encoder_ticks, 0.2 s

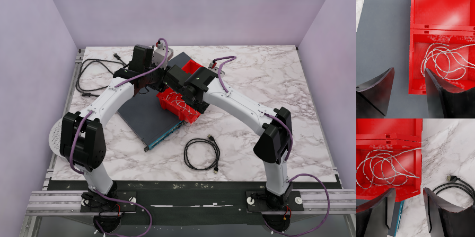R joints 51 114 114 -78 36 86, 325 -24 178, 55 -25 -80, -59 -80 -15, 44. L joints -22 99 82 -24 12 9, 429 108 167, 60 -46 -65, -59 -81 3, 47. Camera -164 45 948, 48 0 -88, 0 -100 0
2626,3351,3350,1163,2462,3031,44,1796,3172,2981,1770,2183,2151,47

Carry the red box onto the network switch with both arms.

2617,3354,3354,1134,2507,3032,46,1796,3179,2991,1784,2182,2161,46
